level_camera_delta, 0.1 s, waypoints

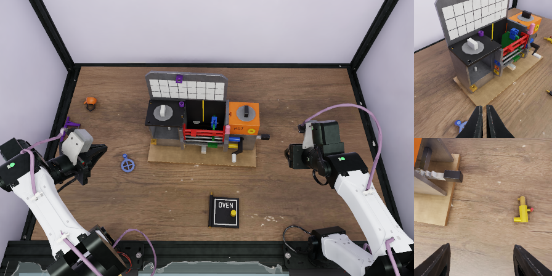R 272 832 446, -14 81 57, 99 11 9, 51. L -263 712 391, 65 37 66, 72 0 -70, 3. Camera 979, 1 86 51, 100 -1 0

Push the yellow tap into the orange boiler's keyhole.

R522532504514492501501 L501500500500499501499
